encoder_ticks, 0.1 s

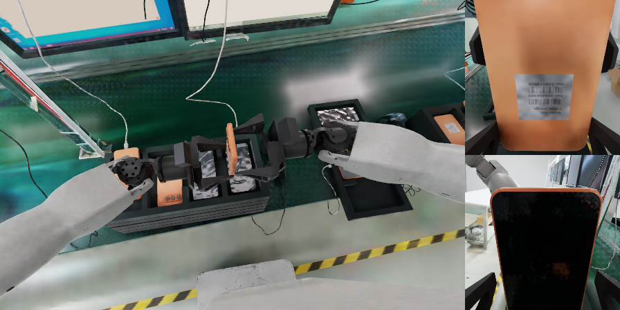R joints -36 -59 68 119 -47 17 31, 390 11 370, -1 100 4, 98 0 18, 89. L joints 31 61 -65 -114 45 -20 36, 400 34 312, 0 -100 -1, -99 0 -17, 75. Torso joints -205. Base. Head -9 63. Camera 168 49 803, 45 -6 -89, -15 -99 -1
1636,1374,2817,3406,1511,2237,2399,89,2399,2746,1308,754,2563,1817,2460,75,-205,0,0,2048,1950,2766

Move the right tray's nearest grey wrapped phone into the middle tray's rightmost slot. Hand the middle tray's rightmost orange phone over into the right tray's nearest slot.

1636,1385,2818,3406,1513,2233,2395,90,2399,2746,1308,754,2563,1817,2460,35,-205,0,0,2048,1950,2766
